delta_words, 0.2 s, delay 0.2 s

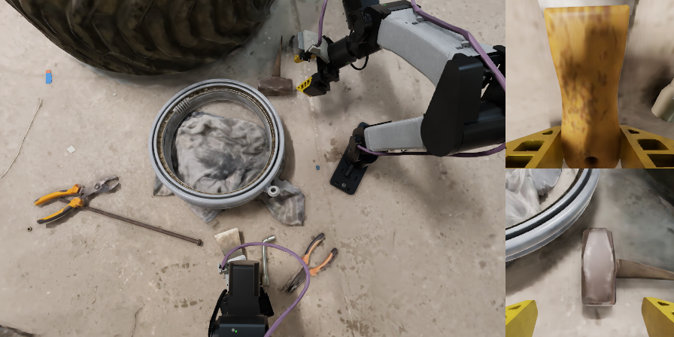R 121 620 371, -72 69 -4, -4 1 100, 73. L -10 695 -166, 2 100 0, 94 -2 33, 35. Camera 723, 0 98 20, 100 0 0

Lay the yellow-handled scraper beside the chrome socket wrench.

R right 30 down 29 away 10 tipaway 1 cw 2 tipright 4 open 1 L left 3 down 14 near 7 ccw 2 tipleft 1 close 35
